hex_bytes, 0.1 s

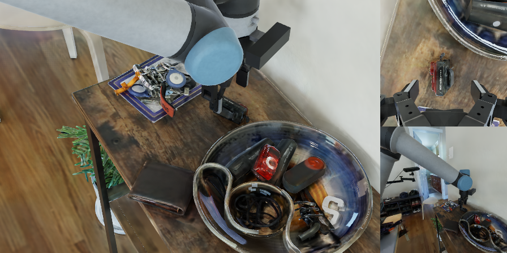R 70 744 763, 0 100 0, -60 0 -80, 74. Camera 809, 0 74 68, 100 0 0

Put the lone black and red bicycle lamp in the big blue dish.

8017FE84A800800800272
